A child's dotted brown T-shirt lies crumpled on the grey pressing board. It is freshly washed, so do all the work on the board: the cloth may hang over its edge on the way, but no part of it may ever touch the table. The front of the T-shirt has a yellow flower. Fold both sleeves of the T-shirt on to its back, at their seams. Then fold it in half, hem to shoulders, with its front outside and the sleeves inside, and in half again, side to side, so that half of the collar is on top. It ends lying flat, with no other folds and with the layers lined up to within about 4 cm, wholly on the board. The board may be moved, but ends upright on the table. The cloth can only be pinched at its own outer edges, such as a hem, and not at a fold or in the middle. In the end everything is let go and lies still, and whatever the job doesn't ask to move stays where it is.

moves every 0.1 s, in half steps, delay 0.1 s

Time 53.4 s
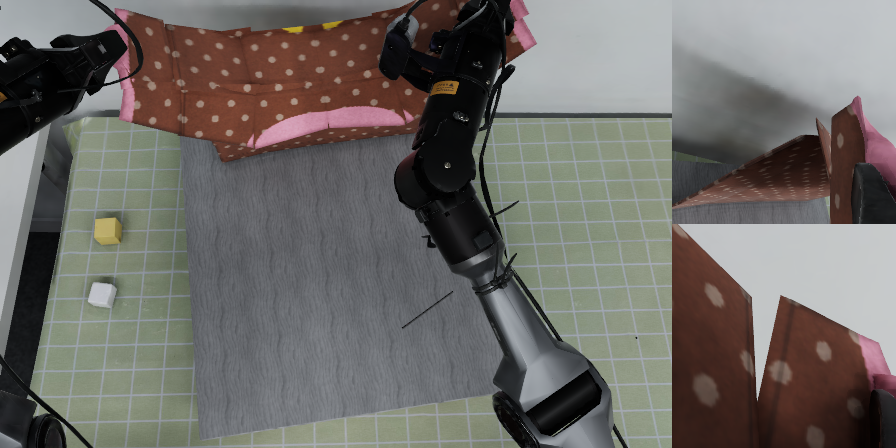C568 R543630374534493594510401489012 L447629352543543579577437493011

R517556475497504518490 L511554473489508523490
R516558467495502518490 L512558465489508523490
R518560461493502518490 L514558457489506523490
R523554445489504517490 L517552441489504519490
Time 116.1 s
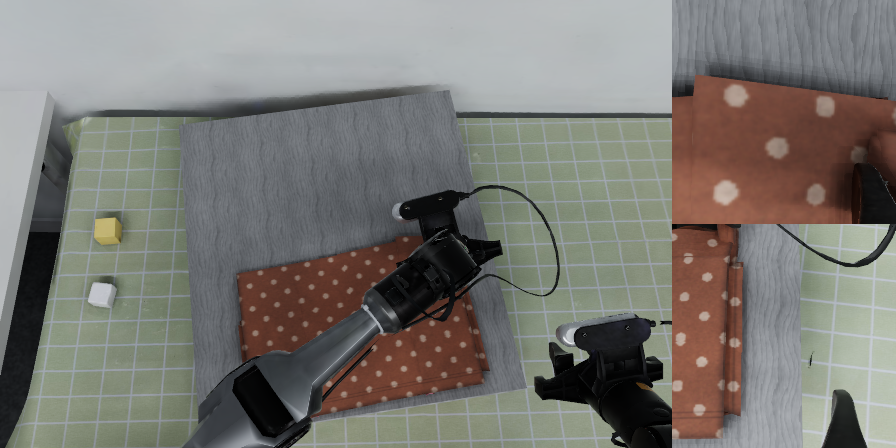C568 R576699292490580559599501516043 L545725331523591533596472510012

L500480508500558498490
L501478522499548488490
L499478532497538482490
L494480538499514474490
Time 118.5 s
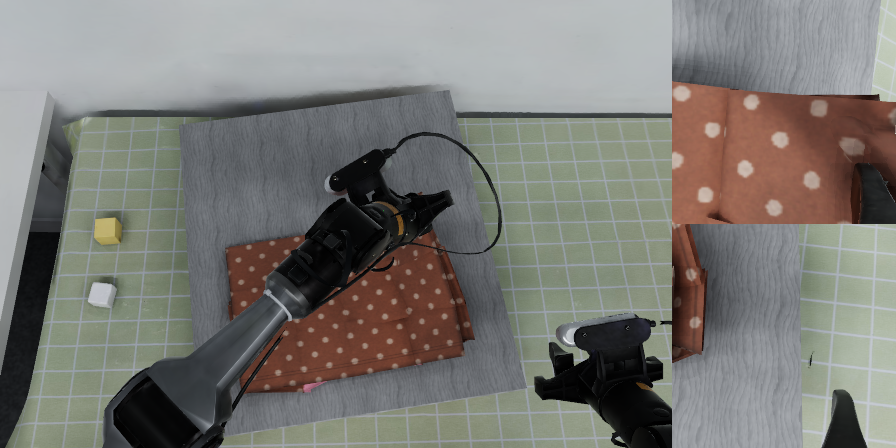C568 R576699292490580559599501516043 L531700338545579542580443521012

hold
hold
L484480499502500496490
L466462498504500494490
L440440495503500488490
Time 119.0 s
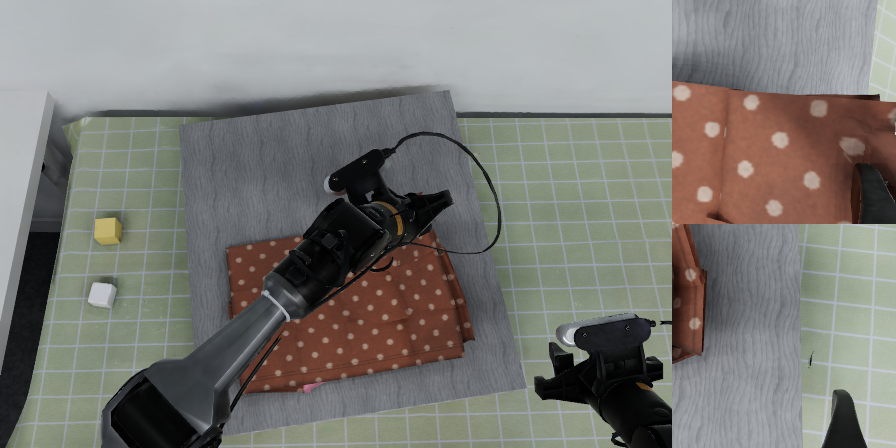C568 R576699292490580559599501516043 L530699337546578542579442521012

L424424498505500484490
L410424496505500482490
L402430493507500482490
L405452490505500486490
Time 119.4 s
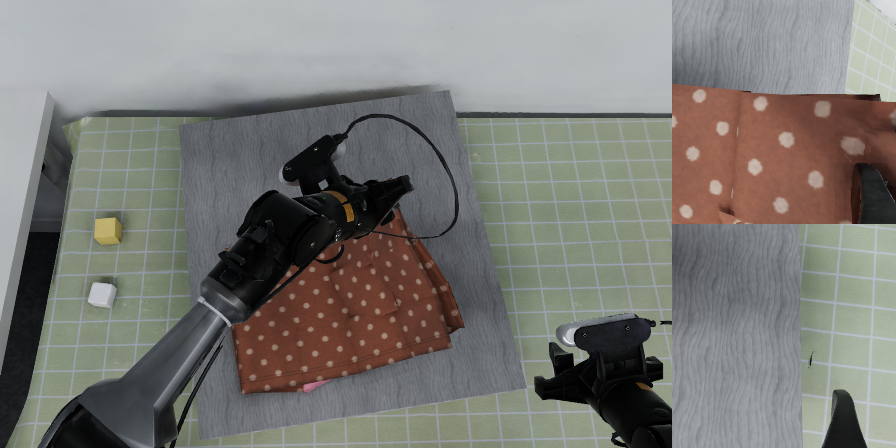C568 R576699292490580559599501516043 L517686336553573544573435520012

L411470490505500488490
L424482492504502490490
L424498492504502494490
L422510492
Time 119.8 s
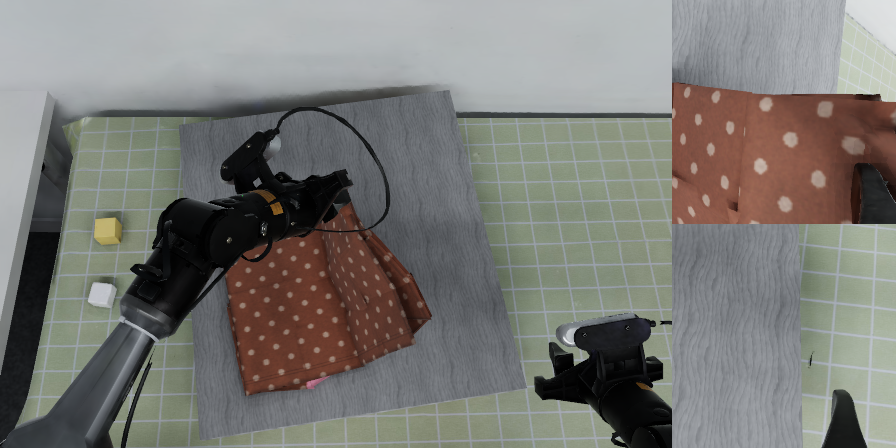C568 R576699292490580559599501516043 L502679334558568545568429519012

L426516491502500498490
L428530491
L429544489
L438548491500502498490
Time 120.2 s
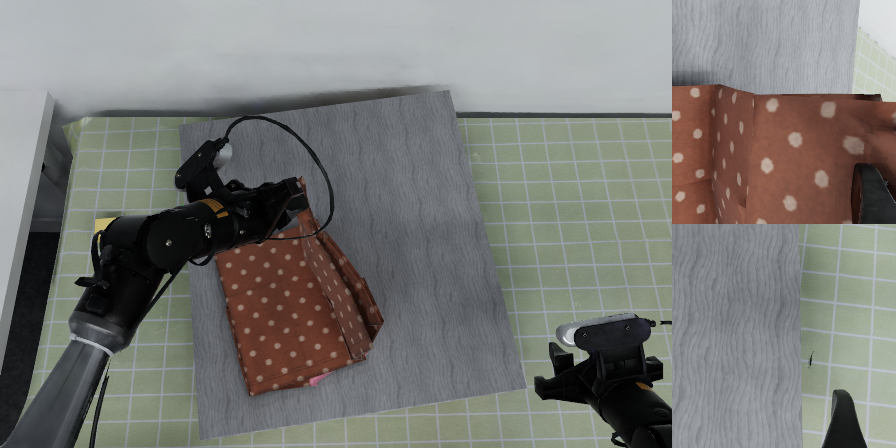C568 R576699292490580559599501516043 L489681332560566546567428518012

L444558493
L448564494
L450568494502500498490
L454570494502500496490
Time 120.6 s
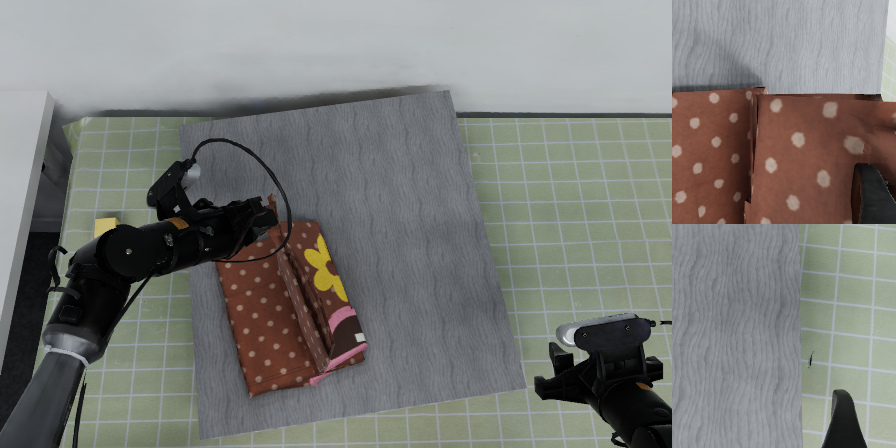C568 R576699292490580559599501516043 L479690330561565545566427517012

L462566496
L468558495502498496490
L474552497
L482542499
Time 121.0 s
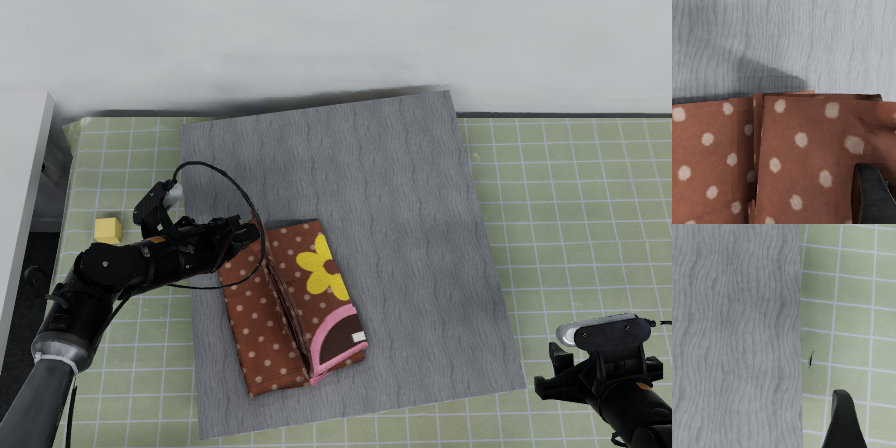C568 R576699292490580559599501516043 L473698329563562547564424516012

L486540499
L486540499496500498490
L486542499
L488540497
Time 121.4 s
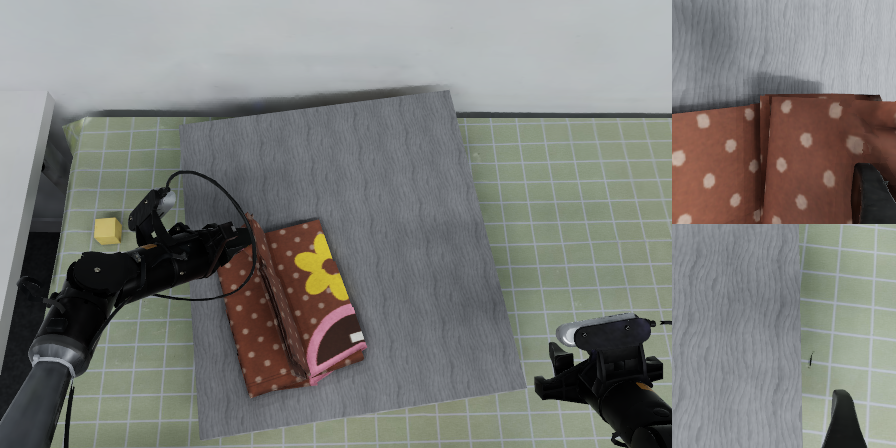C568 R576699292490580559599501516043 L471702329563561548563424515012

L492538496
L492538496
L492538496496500498490
L492536496
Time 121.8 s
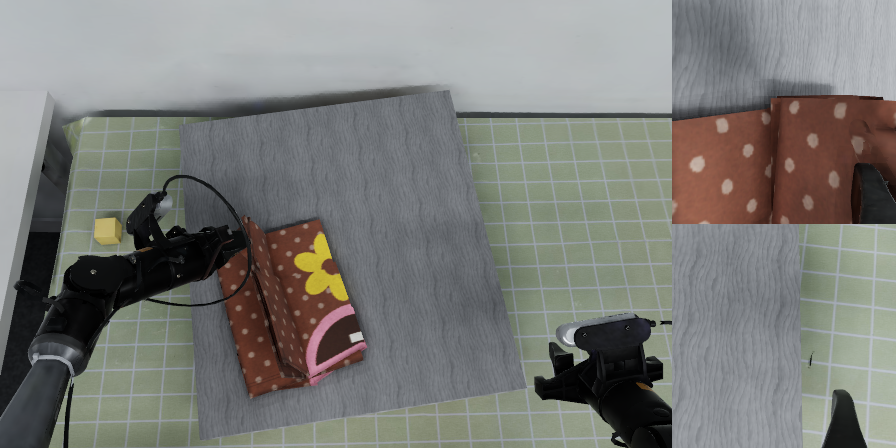C568 R576699292490580559599501516043 L470704329563560548562423514012

L494530496
L496526496494500500490
L498524496494500500490
L498524496494500500490
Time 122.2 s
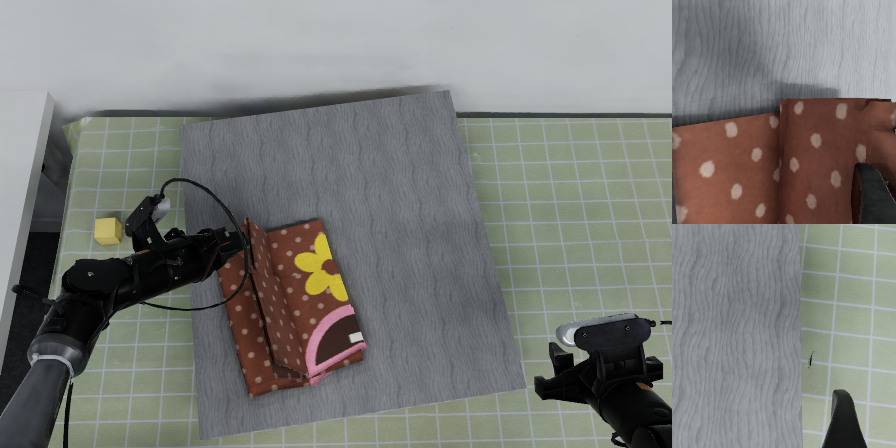C568 R576699292490580559599501516043 L469705329564560549562423514012

L498524494492500500490
L498518496
L500510498
L500506498
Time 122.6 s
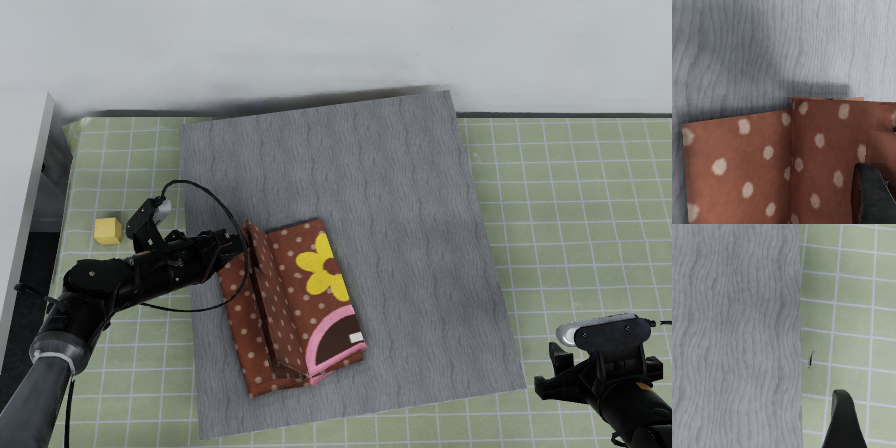C568 R576699292490580559599501516043 L469708329564561548562423516012

L500504496
L500504496
L500502498
hold
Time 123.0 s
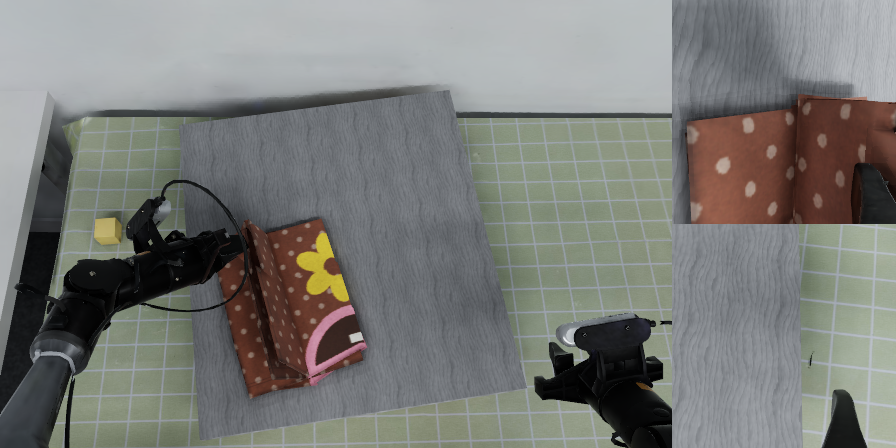C568 R576699292490580559599501516043 L469708329563561548561423517012

hold
hold
hold
hold
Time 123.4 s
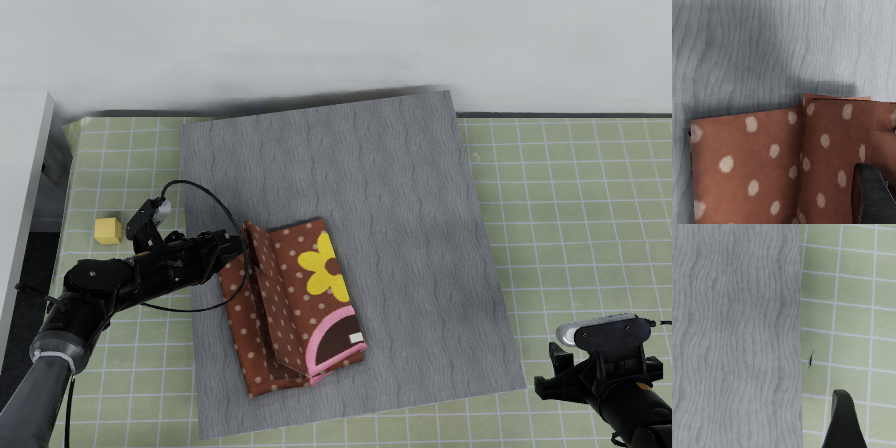C568 R576699292490580559599501516043 L468708329563561547562423517012

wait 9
L496502498502504492490
L490506498501508486490
L490506498501512484490
L490508496501512480490
L492506496501512480490
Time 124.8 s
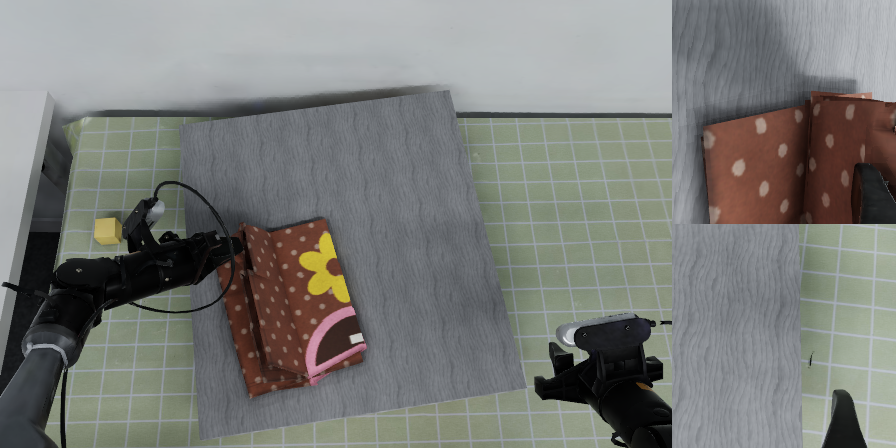C568 R576699292490580559599501516043 L466710329569557544558420514012

L492504496501512480490
L496500496501508486490
L500494500502504492490
L502492502504502496490
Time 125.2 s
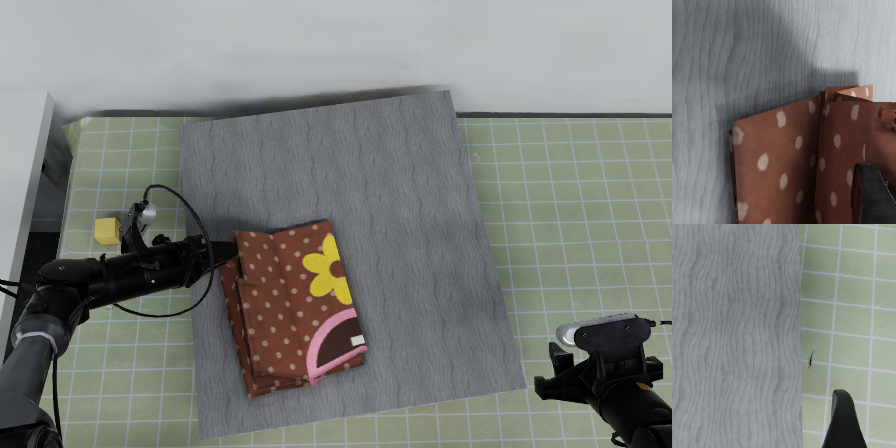C568 R576699292490580559599501516043 L465711328576552539551415512012

L504490502
L504492504
L502492504
L502492502
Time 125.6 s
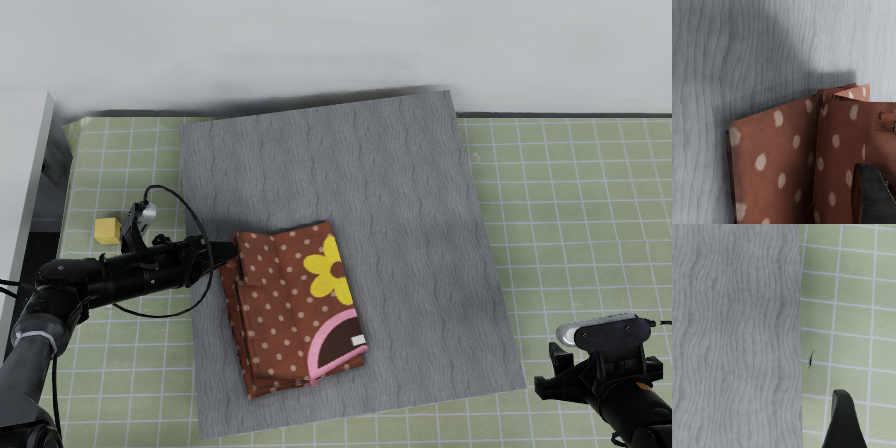C568 R576699292490580559599501516043 L465711328577551539551415511012

L502494502
hold
hold
hold
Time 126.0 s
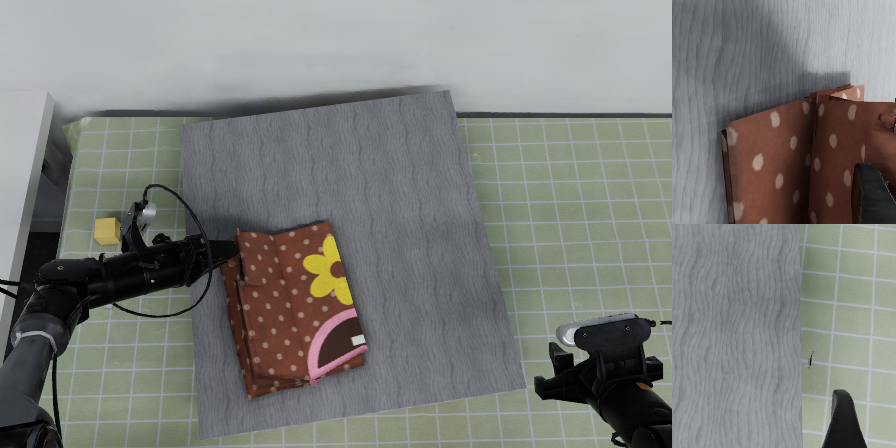C568 R576699292490580559599501516043 L465711328577550539550414511012

hold
hold
L500500500500500500514
L500500500500500500512
L500500500500500500509
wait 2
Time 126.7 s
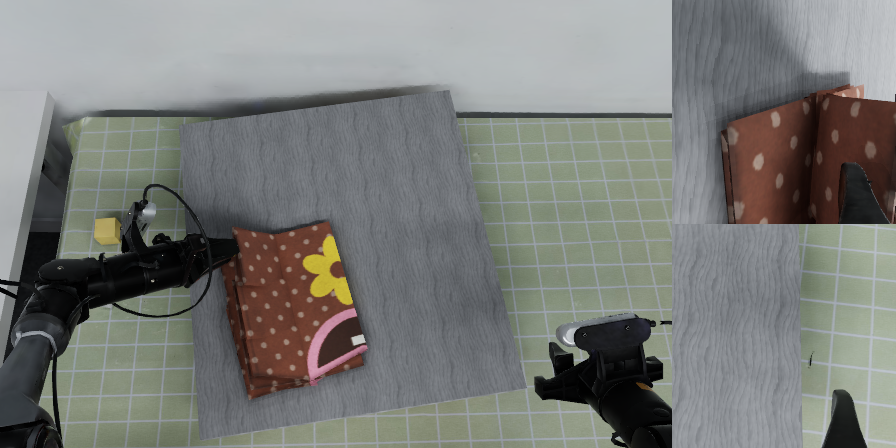C568 R576699292490580559599501516043 L465711328577550539550414511023

hold
L500500500500500500521
L500500500500500500521
L500500500500500500510
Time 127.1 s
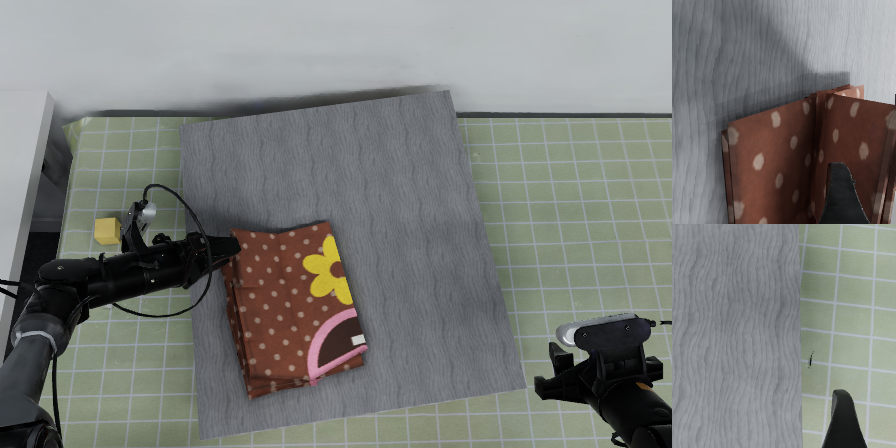C568 R576699292490580559599501516043 L465710328577550539550414511038

hold
hold
hold
L488498497
L474494495
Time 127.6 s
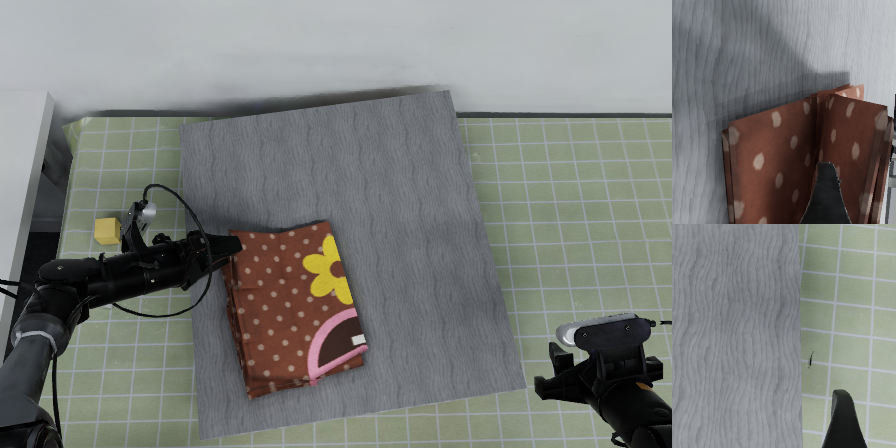C568 R576699292490580559599501516043 L465710328577550539550414511043

L455492490
L445492487
L460494466499506514500
L482494449499512526500
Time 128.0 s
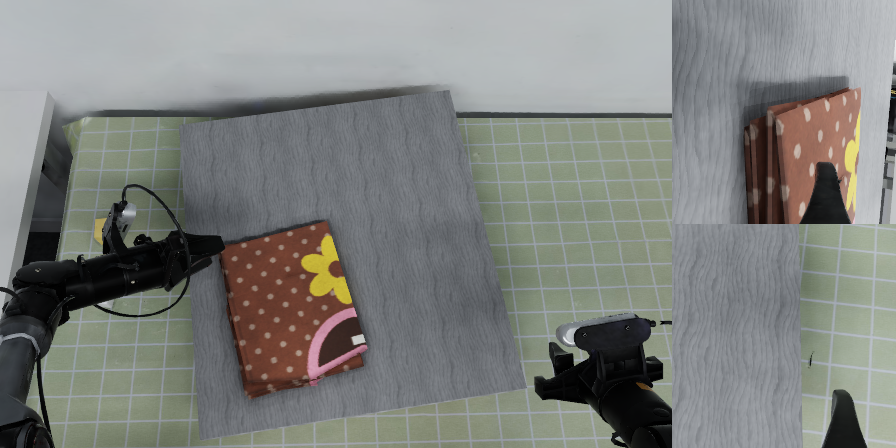C568 R576699292490580559599501516043 L458709327577549540549414511043

L490496424500514542500
L490502408498516552500
L478508405501514560500
L466510409503510564500
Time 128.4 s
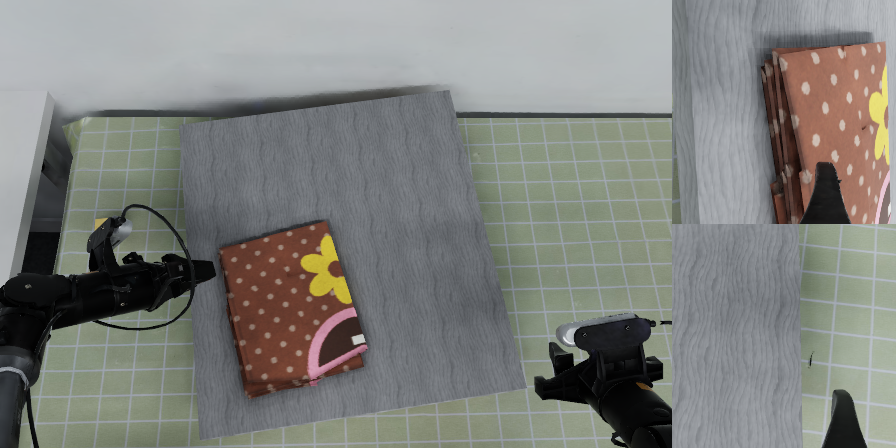C568 R576699292490580559599501516043 L456706316568564535567426504043

L452506418509504566500
L443502427515502565500
L433498439521498563500
L428494449525496563500
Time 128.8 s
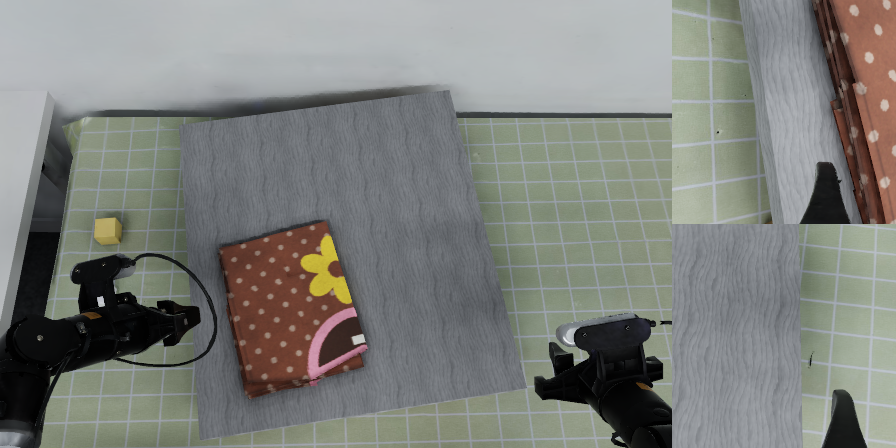C568 R576699292490580559599501516043 L450705301545582536588453496043

L424486457529494561500
L424480463533494559500
L433476475530494549500
L443476483528494541500
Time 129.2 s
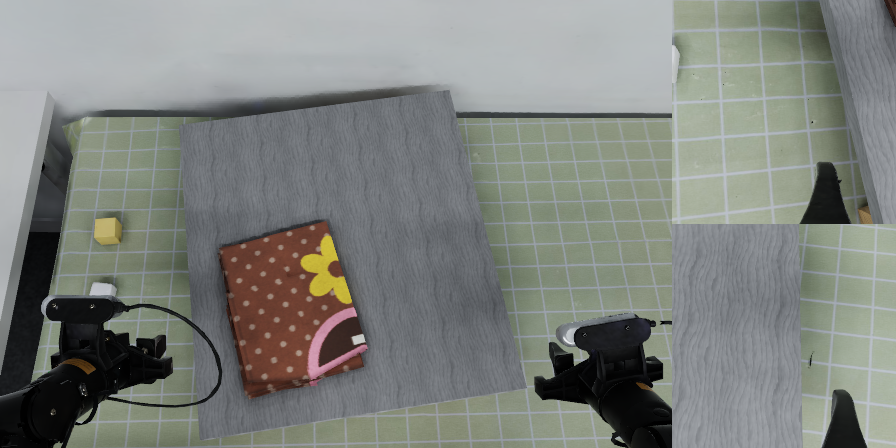C568 R576699292490580559599501516043 L439703293517586549599485492043

L462482494519494525500
L478490501513496513500
L488496505508498506500
L494498506506498504500
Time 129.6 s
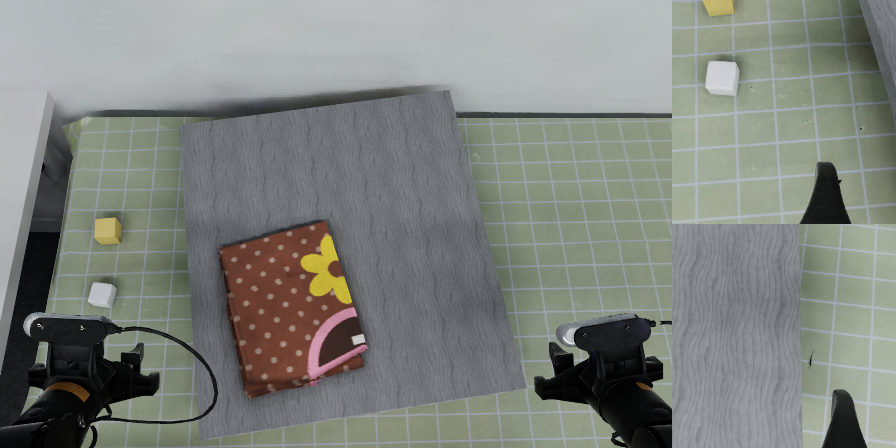C568 R576699292490580559599501516043 L434701291505583556600499492043

L494498506506498502500
L494498506506498502500
L494498504
L496498504
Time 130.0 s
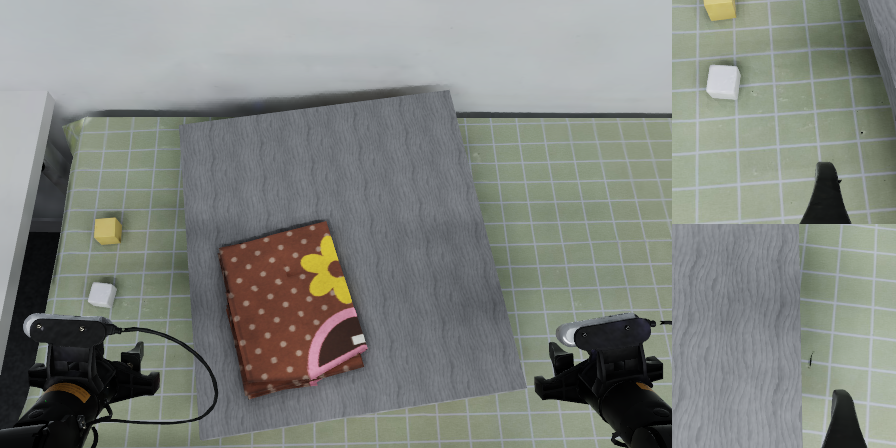C568 R576699292490580559599501516043 L434701292505582557600499493043

hold
hold
hold
hold
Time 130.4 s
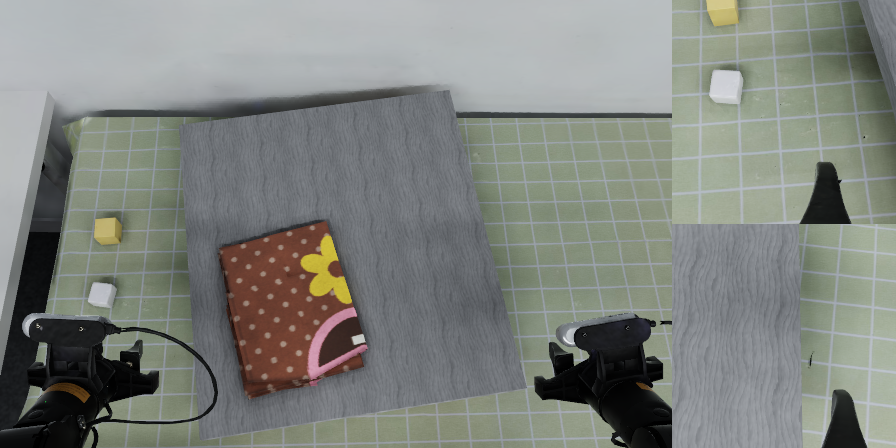C568 R576699292490580559599501516043 L433700292504581558600500493043

hold
hold
hold
hold
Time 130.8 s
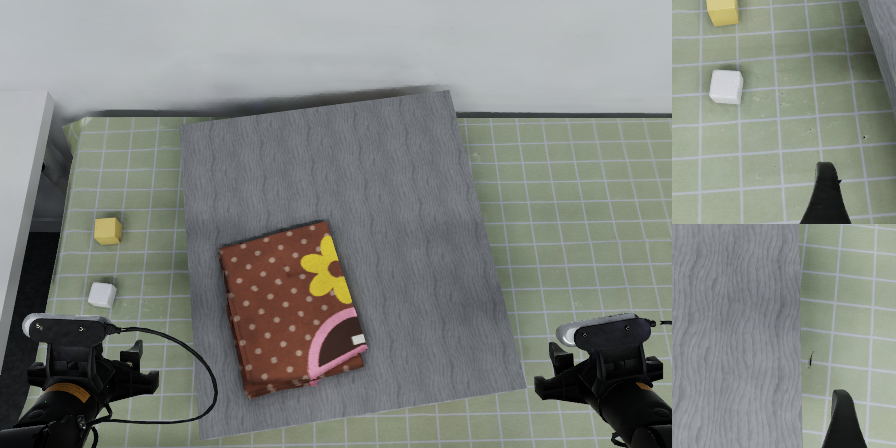C568 R576699292490580559599501516043 L433700292504581558600500493043

hold
hold
hold
hold
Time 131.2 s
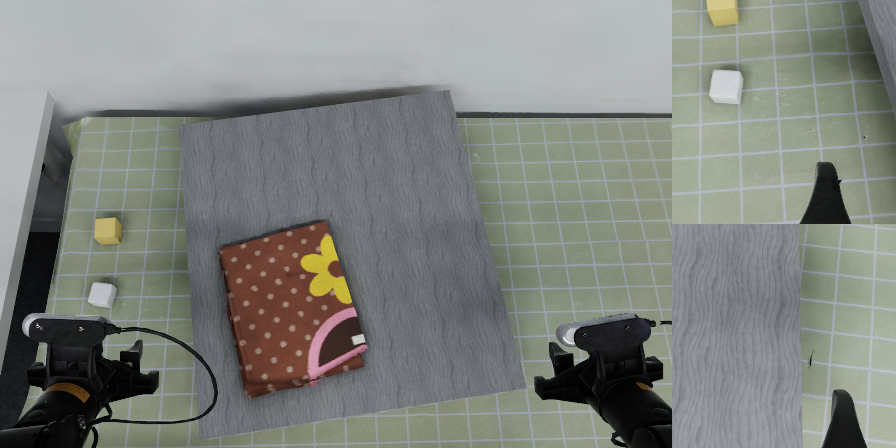C568 R576699292490580559599501516043 L433700292504581558600500493043

hold
hold
hold
hold
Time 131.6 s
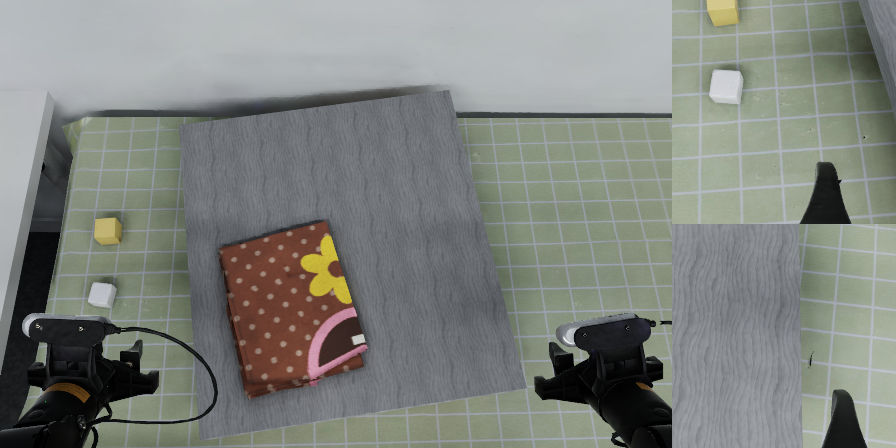C568 R576699292490580559599501516043 L433700292504581558600500493043

done
